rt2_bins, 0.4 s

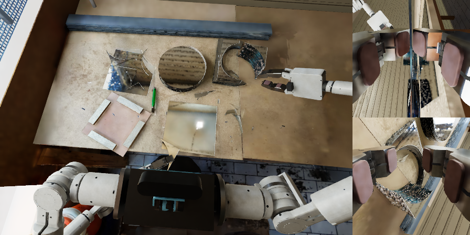R 623 -458 198, 44 63 -64, 40 50 77, 51. L 166 11 45, 50 -86 1, 3 0 -100, 15. Camera 68 -9 1088, 31 2 -95, 8 -100 1

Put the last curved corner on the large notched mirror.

0 128 128 128 128 128 128 128 126 132 129 128 128 128 216
